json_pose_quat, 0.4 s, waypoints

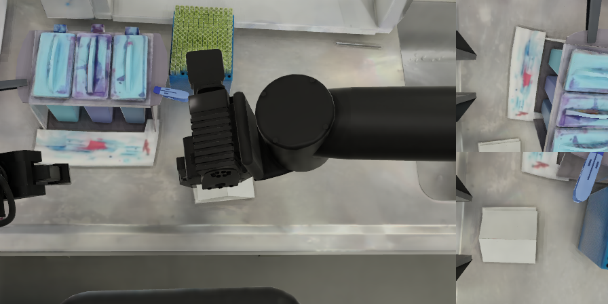R 355 -49 106, 7 -6 -100, 10 -99 7, 59. L 344 184 128, 28 -27 -92, 6 -95 30, 38. Camera 124 -4 850, 34 -8 -94, -2 -100 8
{"right": {"position": [0.355, -0.049, 0.106], "rotation": [0.034, 0.997, 0.054, 0.034], "gripper": 0.059}, "left": {"position": [0.344, 0.184, 0.128], "rotation": [0.147, 0.978, 0.052, 0.137], "gripper": 0.038}}

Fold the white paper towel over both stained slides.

{"right": {"position": [0.347, -0.062, 0.118], "rotation": [-0.001, 0.998, 0.052, 0.040], "gripper": 0.060}, "left": {"rotation": [0.147, 0.979, 0.049, 0.133], "gripper": 0.037}}
